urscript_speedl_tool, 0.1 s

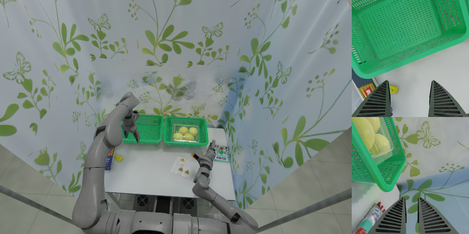R 303 1091 690, 37 22 90, 31 -94 11, 26. L -276 1065 696, -2 100 -6, 92 0 -40, 88. Camera 1245, 2 76 65, 100 -3 0

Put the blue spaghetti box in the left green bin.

speedl(in_tool([-0.135, -0.116, -0.114, 0.12, 0.05, -0.32]), a=5) # right
rq_move(199) # right
speedl(in_tool([-0.078, -0.225, 0.137, 0.32, 0.14, -0.59]), a=5) # left
rq_move(64) # left
